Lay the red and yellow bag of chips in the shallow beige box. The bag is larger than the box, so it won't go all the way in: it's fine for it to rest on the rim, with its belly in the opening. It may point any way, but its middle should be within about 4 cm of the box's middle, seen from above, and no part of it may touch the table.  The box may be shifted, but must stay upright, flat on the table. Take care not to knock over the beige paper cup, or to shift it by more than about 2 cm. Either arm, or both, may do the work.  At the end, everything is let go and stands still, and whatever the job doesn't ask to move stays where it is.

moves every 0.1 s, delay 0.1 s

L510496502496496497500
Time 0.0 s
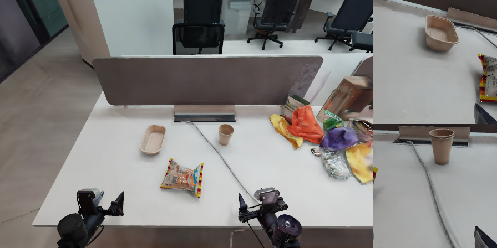C546 R557672329480526594598502520088 L428673330523527594595471485088

L520493504493492494500
L525485508492486492500
L526481510492482490500
L528482510492481488500
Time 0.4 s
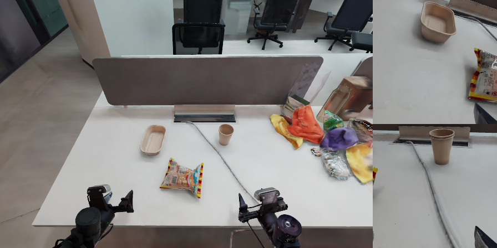C546 R557672329480526594598502520088 L438673331518538591594467496088

L529485509491481487500
L531489508490482487500
L531492506489482489500
L530494505488482490500
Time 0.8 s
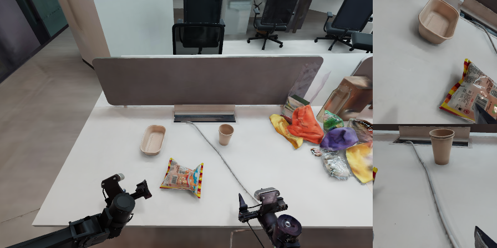C546 R557672329480526594598502520088 L451668335505549587587455520088

L530495504488483490500
L530497504488483490500
L530498503487484491500
L531499503487484491500
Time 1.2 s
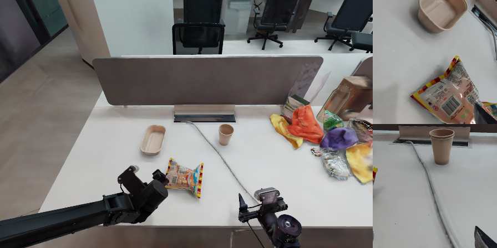C546 R557672329480526594598502520088 L465665338495562579574450544088

L531500502487485491500
L531500502486485491500
L531501502486485491500
L531502502486485492500
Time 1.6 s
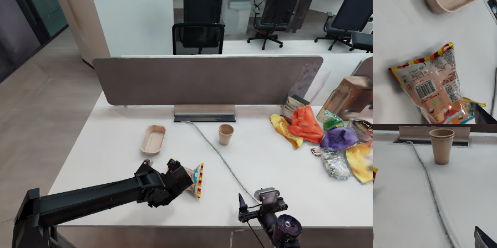C546 R557672329480526594598502520088 L482664341490576564554450568088

L528504502487486493500
L515503499491490496500
L511503499492492497500
L513503501492492497500
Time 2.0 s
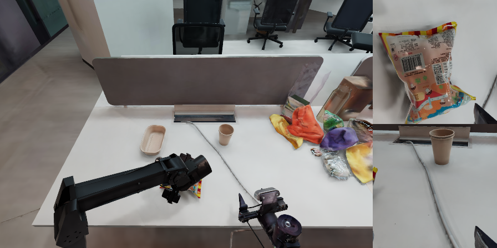C546 R557672329480526594598502520088 L491666342489584554541455579088

L514504502493492496500
L510504500494494498500
L504501499496496499500
L501503500496497500500
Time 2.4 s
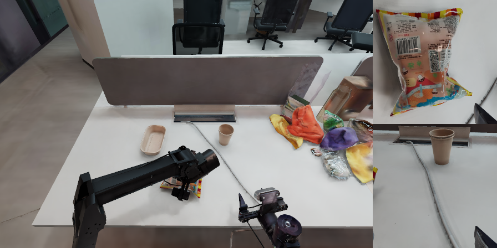C546 R557672329480526594598502520088 L498667344489588546530459586088

L500504501496497500500
L501505501496497499500
L501505500496497499500
L502504500496497499500
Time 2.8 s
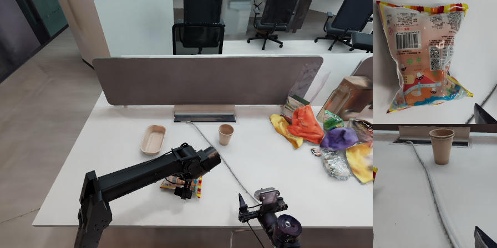C546 R557672329480526594598502520088 L499669345490590542526462589088

L501505500496497500500
L500503499497498500500
L498501498
L497499498
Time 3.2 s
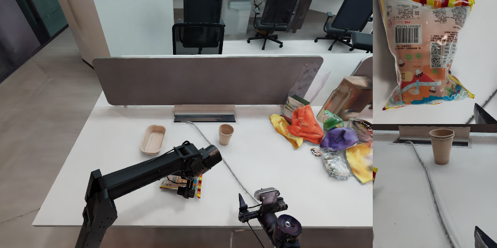C546 R557672329480526594598502520088 L500670345490591539523464590088

L497499498
L497499498
L497499498
L498499498
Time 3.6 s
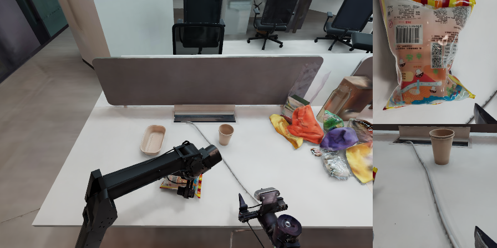C546 R557672329480526594598502520088 L500670345490592539523464591088

L498499499
hold
hold
L501513505500499501500
L502526509500498500500
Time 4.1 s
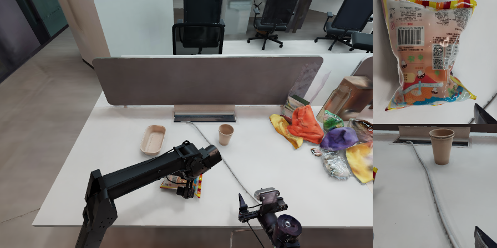C546 R557672329480526594598502520088 L500671345489592538523465591088

L502528510
L501524510501498500500
L502519510
L501519509
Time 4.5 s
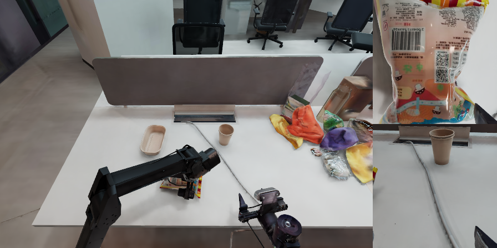C546 R557672329480526594598502520088 L500681348488592538520465591088

L499516508
L500512507
L500510506
L500510505
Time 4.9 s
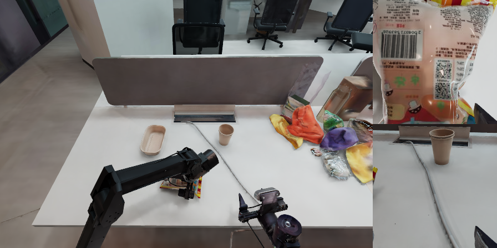C546 R557672329480526594598502520088 L499685350488592538520464591088

L499510504
L499510504
L500509504
L500507503
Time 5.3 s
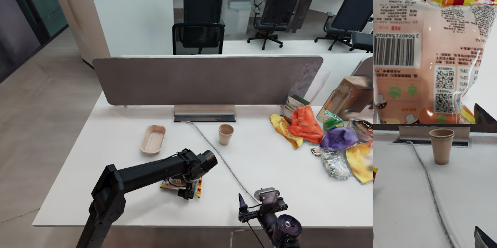C546 R557672329480526594598502520088 L499688352488592538520464591088

L500504502
L500503501
L500503501
L500502501
L500502501
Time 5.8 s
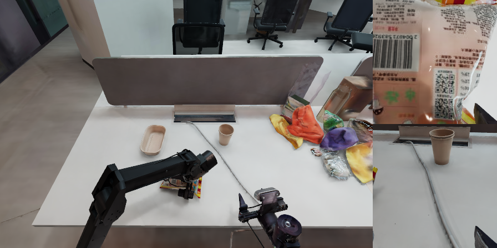C546 R557672329480526594598502520088 L499689352488592539520464591088

L500502501
hold
hold
hold
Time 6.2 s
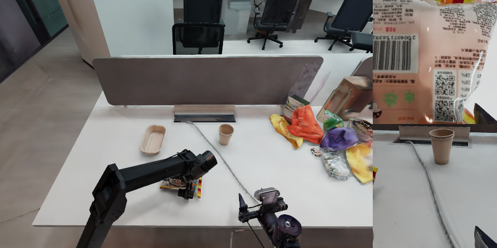C546 R557672329480526594598502520088 L499689352488592539520464591088

hold
L500500500500499500460
L500500500500499500460
L500499500500499500460
L500499500500500500460
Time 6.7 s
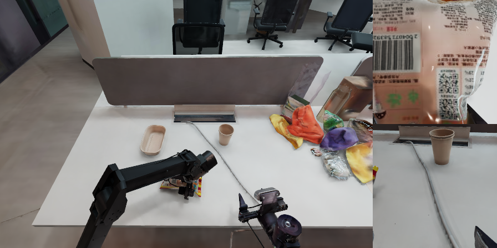C546 R557672329480526594598502520088 L499689352488592538520464591072

L500499500500500500460
L500500500500500500460
L500493500
L499486500
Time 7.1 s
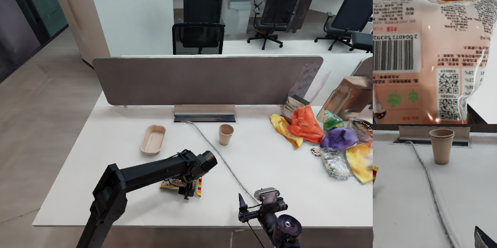C546 R557672329480526594598502520088 L499689352488592538520465591072

L498473503501504500490
L496464505502509500490
L493458509503513500490
L491459512503515501490
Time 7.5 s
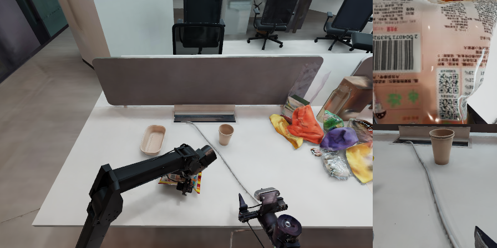C546 R557672329480526594598502520088 L498680354490591540526464590072

L493475508502511501490
L497489502501506500490
L501497499
L502498500
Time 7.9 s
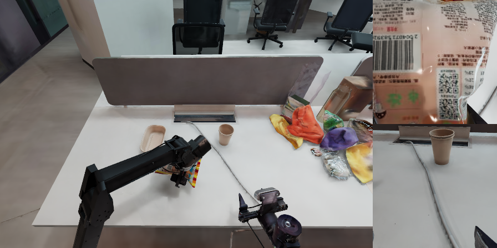C546 R557672329480526594598502520088 L495673356493591542536463586072

L502496500
L502496500
L502497500
L501498500
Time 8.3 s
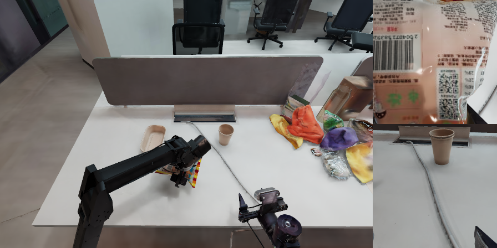C546 R557672329480526594598502520088 L496672356494590542536462585072

hold
hold
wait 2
L492496510501505501490
L483491520502511501490
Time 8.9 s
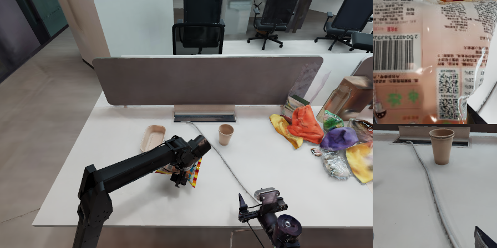C546 R557672329480526594598502520088 L496672356495590543537462585072

L476488529503514501490
L475489532504515501490
L482493524503514502490
L484495523503515501490
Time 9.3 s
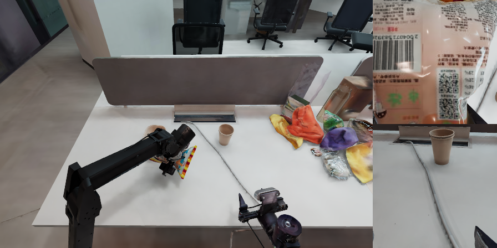C546 R557672329480526594598502520088 L486668367502589546551460576072

L481495526503516501490
L482494525503514501490
L481495526504514501490
L481496526504516501490
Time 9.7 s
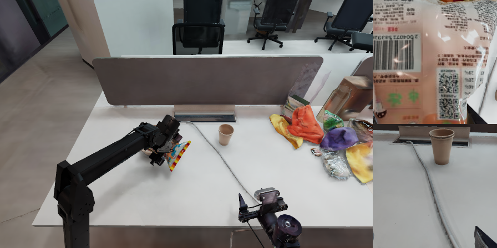C546 R557672329480526594598502520088 L478667375509588547564459565072

L483496525503514500490
L481497526504514501490
L481498528504516500490
L484500526503514500490
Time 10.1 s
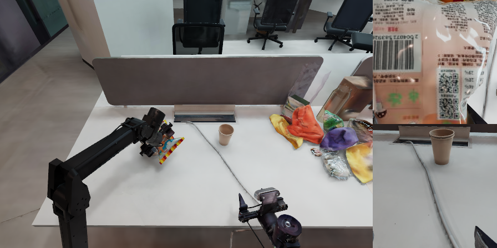C546 R557672329480526594598502520088 L470666384518586548575457550072

L482502527503514501490
L482504528504516501490
L484504524503514500490
L482507525504514501490
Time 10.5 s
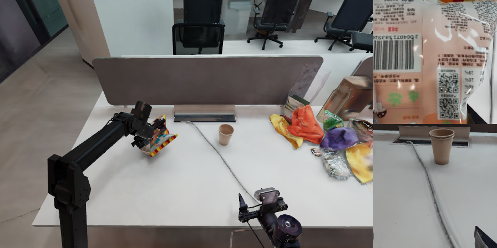C546 R557672329480526594598502520088 L461667394524585547582456537072

L484509525504514500490
L486510523503514500490
L492506515502509500490
L495507510502507500490
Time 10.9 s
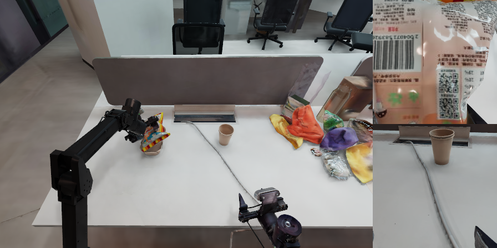C546 R557672329480526594598502520088 L455670401529584546586456525072

L498510508501506499490
L496512509501505499490
L495510509502504499490
L497506509502503499490
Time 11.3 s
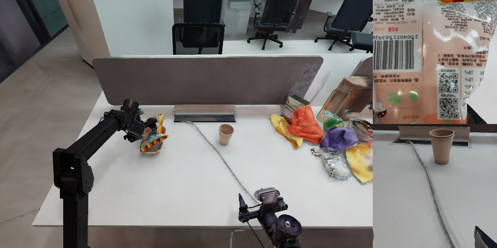C546 R557672329480526594598502520088 L453674403532584544588457519072

L500507506501502498490
L502508504
L501508504
L500509504
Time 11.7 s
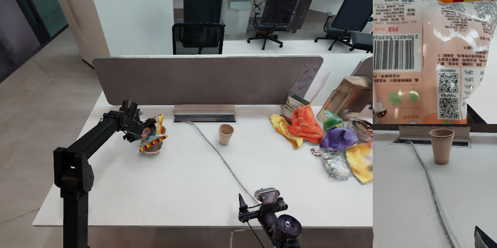C546 R557672329480526594598502520088 L452676404533583544588456517071

L500508504
L501505503
L501502503
L501502503
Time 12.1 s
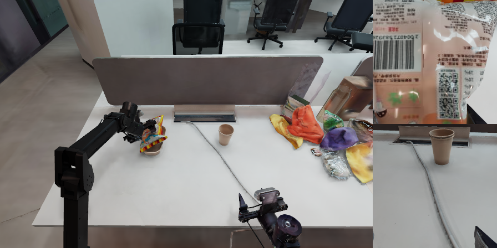C546 R557672329480526594598502520088 L452678404533584544588456517071

L501501503
L501501503
L501500502
hold
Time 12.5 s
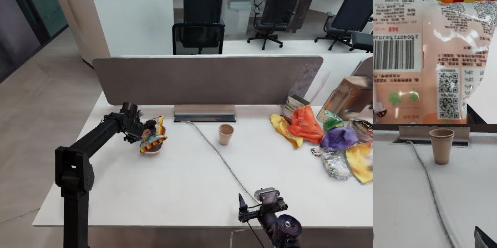C546 R557672329480526594598502520088 L452678405534583544588455517071

hold
hold
L500500501500500500518
L500500500500500500518
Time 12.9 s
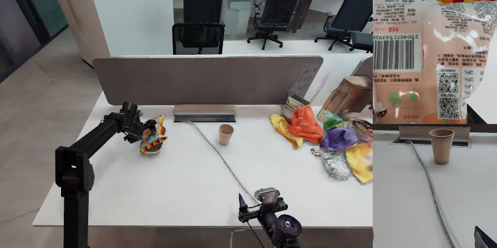C546 R557672329480526594598502520088 L452678405534583544588455516073

L500500500500500500514
hold
hold
hold
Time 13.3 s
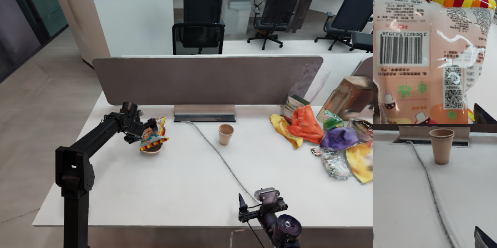C546 R557672329480526594598502520088 L452678405534583544588455516087

hold
L496493495
L493486491
L488471484
L485460480
L485454478
L486452478
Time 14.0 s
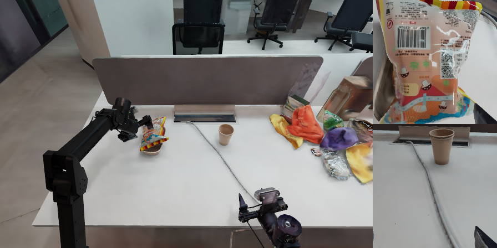C546 R557672329480526594598502520088 L448667400534583545588455516087

L492470484
L497489491
L500501496
L501501497
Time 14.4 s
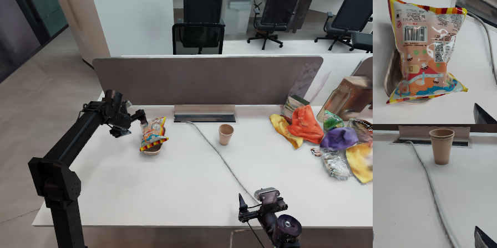C546 R557672329480526594598502520088 L445656396534582545588455516087

L501501498
L501501498
hold
hold
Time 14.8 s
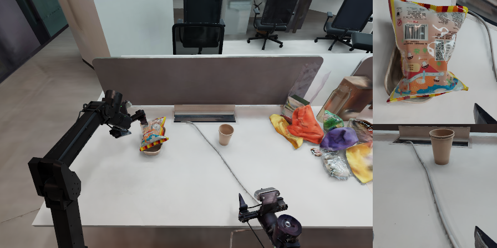C546 R557672329480526594598502520088 L445656396534583545588455516087

hold
hold
hold
hold
